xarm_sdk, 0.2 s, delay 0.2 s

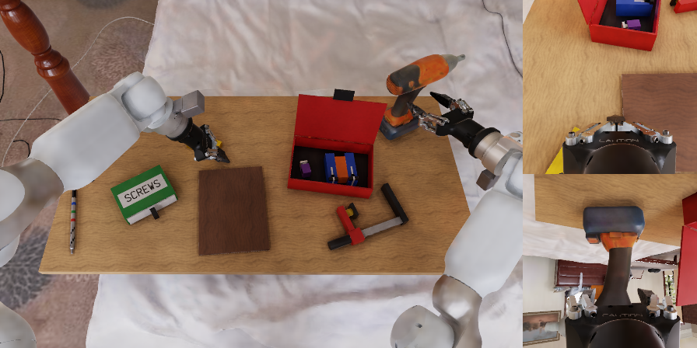R 774 -340 286, 84 48 -27, -50 87 0, 68. L 659 114 156, 8 -50 -86, -99 -15 0, 0. Camera 147 -7 987, 50 3 -87, 6 -100 -1
right.set_servo_cartesian([773.6, -340.3, 286.2, -179.5, 74.4, -149.6])
right.set_gripper_position(574)
left.set_servo_cartesian([658.6, 114.3, 156.0, -179.8, -30.3, -81.6])
left.set_gripper_position(0)

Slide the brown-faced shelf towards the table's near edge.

right.set_servo_cartesian([723.8, -317.5, 309.5, -154.8, 74.3, -126.2])
right.set_gripper_position(318)
left.set_servo_cartesian([649.6, 112.9, 147.9, -179.8, -30.1, -81.9])
